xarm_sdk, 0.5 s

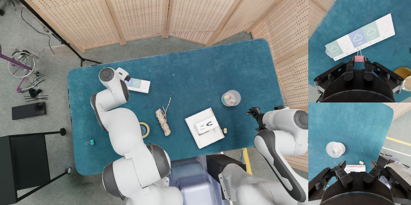R 334 -303 211, 0 0 -100, -93 -36 0, 85. L 575 424 81, -2 0 -100, -62 -78 1, 29. Camera 351 231 1181, 12 -1 -99, -6 -100 0
right.set_servo_cartesian([333.8, -303.3, 211.2, -179.9, -0.1, -69.1])
right.set_gripper_position(848)
left.set_servo_cartesian([575.1, 424.0, 81.2, 179.2, 0.7, -38.3])
left.set_gripper_position(294)

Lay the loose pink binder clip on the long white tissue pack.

right.set_servo_cartesian([333.6, -303.4, 211.4, -179.9, -0.1, -69.1])
right.set_gripper_position(847)
left.set_servo_cartesian([617.9, 399.1, 68.9, 179.9, 0.6, -38.2])
left.set_gripper_position(4)
